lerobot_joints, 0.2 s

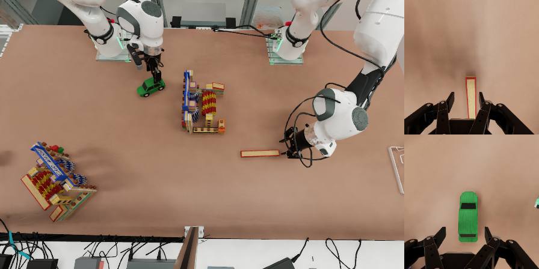R joints -11 -8 68 -154 -10 144 124, 249 -237 110, 11 -23 -97, -87 -49 2, 81. L joints 13 30 -21 -114 -10 144 -89, 609 399 81, 1 -25 -97, 100 1 1, 57. Camera 839 24 935, -32 0 -95, -1 100 0
{"right_j1.pos": -11.1, "right_j2.pos": -7.9, "right_j3.pos": 67.7, "right_j4.pos": -154.0, "right_j5.pos": -9.6, "right_j6.pos": 143.7, "right_j7.pos": 123.7, "right_grip.pos": 92, "left_j1.pos": 12.9, "left_j2.pos": 30.2, "left_j3.pos": -20.9, "left_j4.pos": -114.1, "left_j5.pos": -10.2, "left_j6.pos": 143.9, "left_j7.pos": -89.0, "left_grip.pos": 64}

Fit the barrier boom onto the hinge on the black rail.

{"right_j1.pos": -11.3, "right_j2.pos": -8.4, "right_j3.pos": 67.8, "right_j4.pos": -155.8, "right_j5.pos": -10.3, "right_j6.pos": 145.9, "right_j7.pos": 124.3, "right_grip.pos": 93, "left_j1.pos": 11.9, "left_j2.pos": 32.8, "left_j3.pos": -19.8, "left_j4.pos": -112.3, "left_j5.pos": -10.0, "left_j6.pos": 144.9, "left_j7.pos": -91.0, "left_grip.pos": 65}
